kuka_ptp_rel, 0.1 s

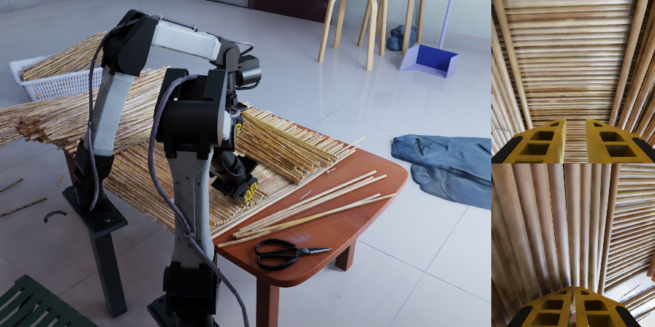R joints 46 102 57 -21 21 -53, 303 7 28, 51 3 -86, 86 9 51, 0. L joints -4 116 92 -67 2 -99, 382 202 69, 0 -3 -100, 100 10 -1, 14. Camera -242 -688 671, 52 67 -53, 79 -61 0

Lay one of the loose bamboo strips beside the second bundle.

L: PTP_REL {A1 -0.29, A2 0.09, A3 -0.92, A4 3.22, A5 -0.34, A6 0.14}
L: GRIP(12.7)
